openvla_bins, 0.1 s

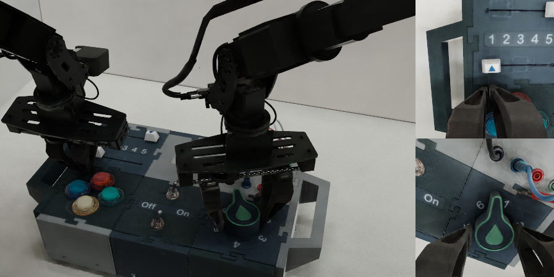R 41 91 591, 1 79 61, 99 -11 12, 44. L -170 36 678, 5 65 76, 97 16 -20, 0. Camera 545, 0 -79 -62

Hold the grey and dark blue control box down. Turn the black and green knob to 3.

128 128 128 129 128 128 115 128 128 128 128 128 128 0
